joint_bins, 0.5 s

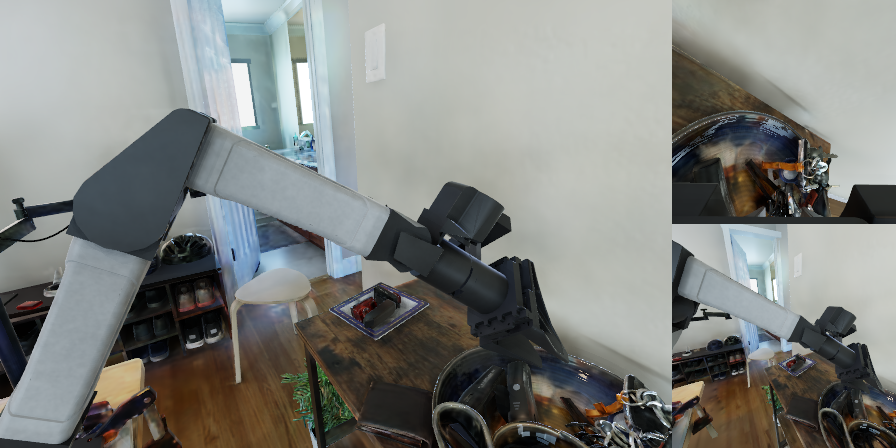R joints -11 123 91 -5 12 -47, 551 -171 112, 73 -35 -59, 20 -72 67, 32. Camera 194 -357 410, 41 86 -31, 89 -45 -8

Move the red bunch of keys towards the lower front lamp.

121 145 139 139 126 117 110
